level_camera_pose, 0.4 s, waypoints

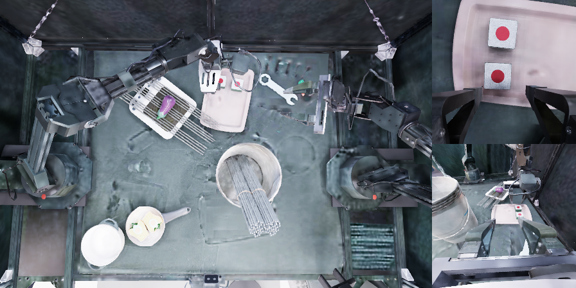R 205 718 198, -93 34 14, 15 -1 99, 52. L 15 829 302, 23 97 -4, -8 -2 -100, 51. Camera 882, 2 99 12, 100 -2 0
R551680299407534514515499599052 L504707325523597496492498400051

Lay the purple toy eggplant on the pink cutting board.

R551680299407534514515500599052 L493691320525597506524499403052
